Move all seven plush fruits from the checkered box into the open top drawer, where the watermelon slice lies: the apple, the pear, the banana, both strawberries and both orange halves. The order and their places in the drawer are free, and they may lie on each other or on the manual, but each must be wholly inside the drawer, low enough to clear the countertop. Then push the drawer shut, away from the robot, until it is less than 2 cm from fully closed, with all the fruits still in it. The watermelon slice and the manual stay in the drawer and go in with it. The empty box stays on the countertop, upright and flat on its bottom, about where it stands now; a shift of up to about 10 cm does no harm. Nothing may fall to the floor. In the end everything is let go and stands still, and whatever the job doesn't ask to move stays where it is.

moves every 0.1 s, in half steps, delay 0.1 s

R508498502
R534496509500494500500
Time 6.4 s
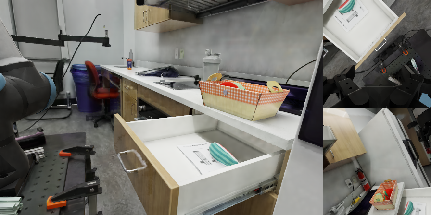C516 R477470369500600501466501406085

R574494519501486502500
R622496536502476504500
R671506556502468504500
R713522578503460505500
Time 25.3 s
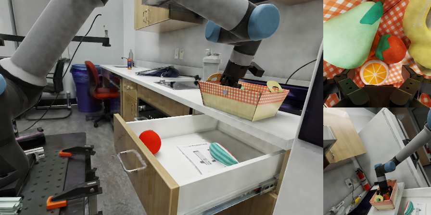C516 R560540433485594531501531405085

R502496499
hold
hold
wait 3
R501500502500498500460
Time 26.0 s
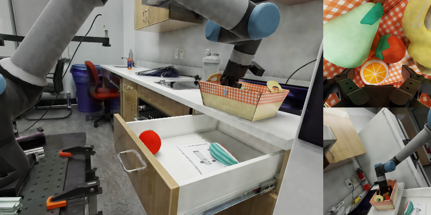C516 R560540433485594531501531405085

R501500502500498500460
R500500500500500500460
hold
R498502501500500500460
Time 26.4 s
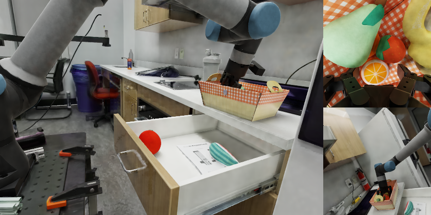C516 R560539433486594531502531405063

R498504501500500500460
R498504501500500500460
R498504501500500500460
R498502501500500500460
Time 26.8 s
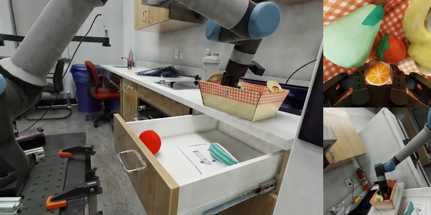C516 R560539433486594531502531405040

R498502501500500500460
R498502501500500500460
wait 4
R502476492
R506452486
R513414473
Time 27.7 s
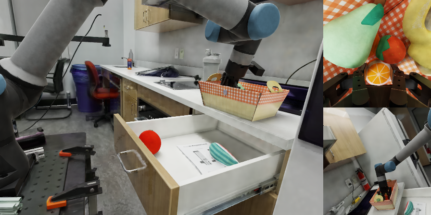C516 R560539433486594531502531405040

R519382463
R516360450
R513346443
R491346432494500497490
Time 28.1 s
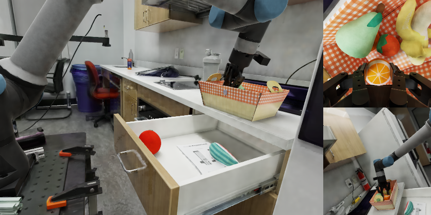C516 R561528429485594531502531405040

R472348427487500493490
R443362419479500491490
R422374415475502486490
R405386413472502486490
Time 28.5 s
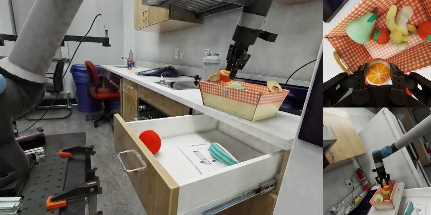C516 R558511421487596527502527404040

R395396411469502485490
R417422431475502488490
R442446452485502492490
R467468472491500496490
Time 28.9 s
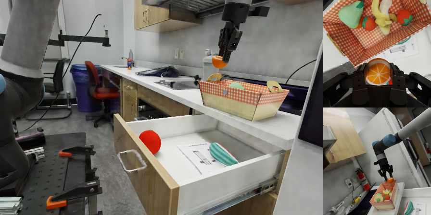C516 R547499411492599515503516401040

R483482484
R492490493
R495494496
R498496496
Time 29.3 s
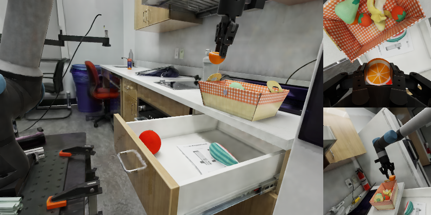C516 R544496409494599513503513401040

hold
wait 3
R504510498
R504536491499500498490
R503576480
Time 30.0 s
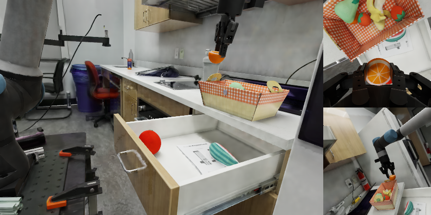C516 R544496409494599512503513401040

R500624466496502497490
R491670450494502497490
R475710436493502495490
R452740424490500494490
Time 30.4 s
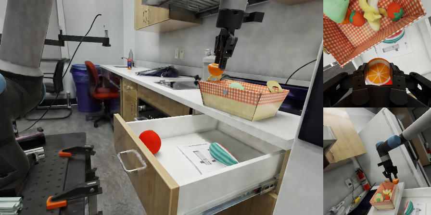C516 R544509405495599511503511401040

R455692438493500495490
R433702431493500495490
R407706425491500496490
R378718418491500496490
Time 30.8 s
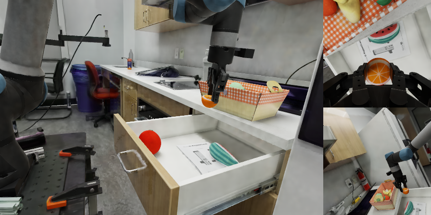C516 R538534397497600508503508400040

R396672433492500498490
R376668430492500498490
R364654433492502498490
R350646433491502496490
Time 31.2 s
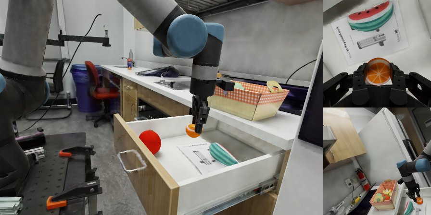C516 R525557388498600504503504400040

R348632437493502495490
R362606447494500497490
R392576460
R427548474
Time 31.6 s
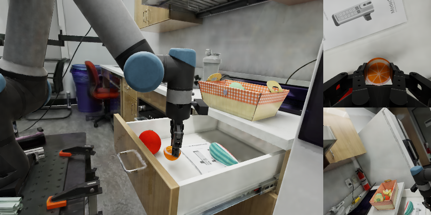C516 R508574381499600501503501400040

R457526484
R477514492
R491506496
R496502497
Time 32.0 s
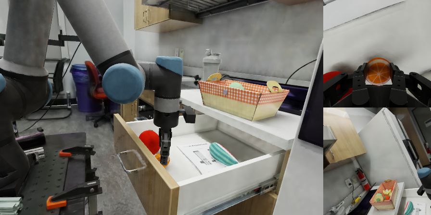C516 R501578378499600500503500400040

hold
hold
hold
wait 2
R501498502500500500540
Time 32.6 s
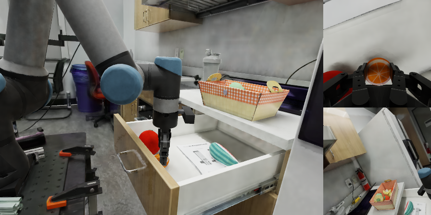C516 R501578378500600500503500400040

R501498502500500500540
R501496502500500500540
R501496502500500500540
R501468502500500500538
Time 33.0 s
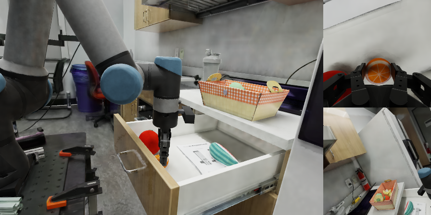C516 R501578378500600500503500400054

R501440502500500500524
R509396509501502497510
R517362516501504497506
R542348536508512493500
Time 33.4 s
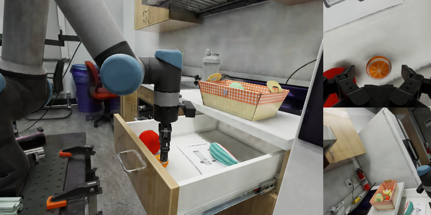C516 R501572378500600500503500400085

R564344556514520488500
R557380551512518489500
R571388564517524486500
R581392574519526485500
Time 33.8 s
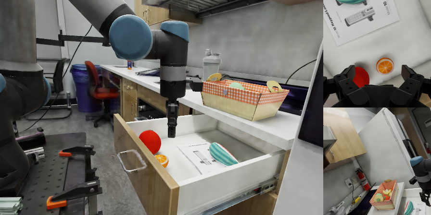C516 R507555383504600504496504400085

R596386585523530483500
R606378595524534480500
R584404575519526485500
R587404578519528485500
